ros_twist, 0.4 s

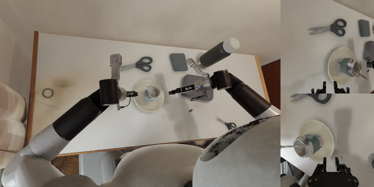R 336 -255 94, 0 47 -88, 14 -87 -46, 25. L 319 -3 112, 18 -50 -85, 0 -86 50, 22. Camera 148 198 850, 22 -32 -92, -8 -95 31

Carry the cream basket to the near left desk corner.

right_twist: {linear: {x: -0.002, y: 0.011, z: -0.062}, angular: {x: 0.08, y: 0.16, z: -0.26}}
right_gripper: {position: 0.025}
left_twist: {linear: {x: 0.000, y: 0.000, z: 0.000}, angular: {x: 0.00, y: 0.00, z: 0.00}}
left_gripper: {position: 0.021}
